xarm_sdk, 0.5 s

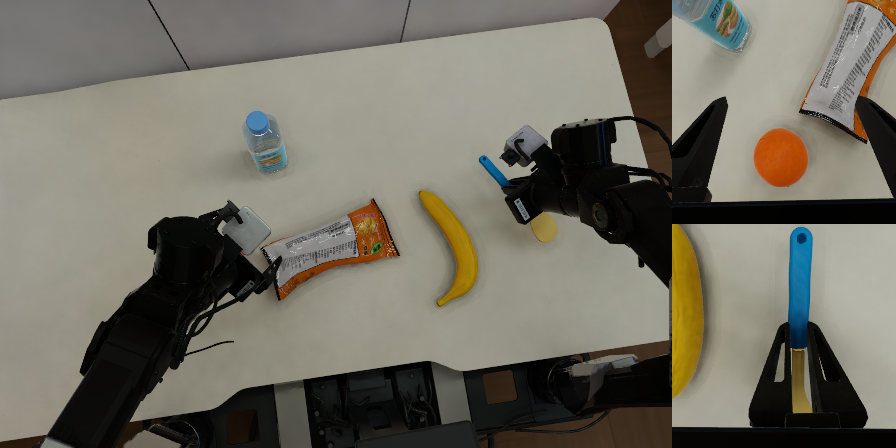R 330 -269 62, 38 23 -90, 51 -86 0, 14. L 289 146 153, 51 -42 -75, -77 -61 -18, 96. Camera 152 45 840, 20 -3 -98, -14 -99 0
right.set_servo_cartesian([330.1, -268.6, 62.4, -179.9, -26.4, 30.4])
right.set_gripper_position(123)
left.set_servo_cartesian([288.5, 146.4, 152.9, -166.6, -39.6, -60.3])
left.set_gripper_position(833)

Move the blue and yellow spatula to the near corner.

right.set_servo_cartesian([212.4, -374.8, 57.2, -179.6, -26.3, 27.5])
right.set_gripper_position(0)
left.set_servo_cartesian([363.1, 146.5, 171.9, -171.6, -54.6, -44.4])
left.set_gripper_position(842)
